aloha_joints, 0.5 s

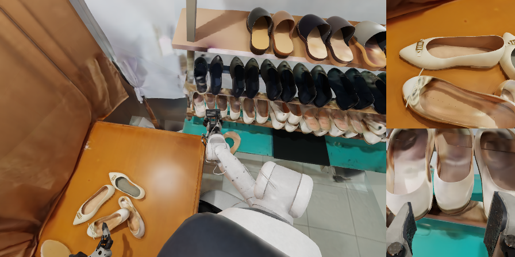R joints -103 -94 109 -121 -93 37 26, 336 -515 163, 54 -79 -28, -82 -57 0, 62. L joints 103 -80 -90 -123 77 -3 -25, 455 237 210, 96 -16 -24, -16 -99 2, 120. Camera 186 -81 953, 22 -35 -91, -84 -54 0
[1.798, -1.390, -1.568, -2.151, 1.348, -0.056, -0.442, 1.00, -1.799, -1.637, 1.901, -2.108, -1.617, 0.637, 0.453, 0.52]

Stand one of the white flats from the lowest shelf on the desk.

[1.798, -1.390, -1.568, -2.151, 1.348, -0.056, -0.442, 1.00, -1.696, -1.583, 1.967, -1.905, -1.519, 0.592, 0.382, 0.50]
